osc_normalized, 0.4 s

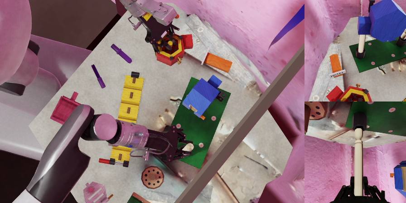R 511 -88 168, 80 12 -59, -16 99 0, 18. L 391 187 78, 67 -27 -69, -39 -92 -1, 13. Camera 459 -202 1343, -5 17 -98, 96 29 0

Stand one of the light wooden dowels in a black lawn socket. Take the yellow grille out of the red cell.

[0.002, -0.002, -0.051, 0.000, 0.000, 0.000, 1.00, 0.000, 0.000, 0.000, 0.000, 0.000, 0.000, 1.00]
